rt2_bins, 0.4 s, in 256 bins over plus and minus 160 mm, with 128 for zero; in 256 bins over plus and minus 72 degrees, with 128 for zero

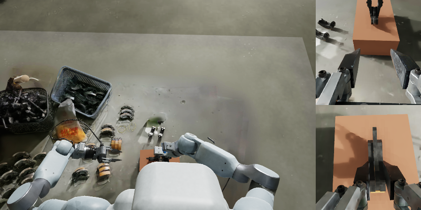R 343 64 84, -4 53 -85, 100 7 0, 19. L 336 253 145, 6 -88 -48, -100 -6 0, 42. Camera -1 30 1442, 45 2 -89, 3 -100 -1

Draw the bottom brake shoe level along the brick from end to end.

0 129 102 128 128 128 128 255 128 128 128 128 128 128 148
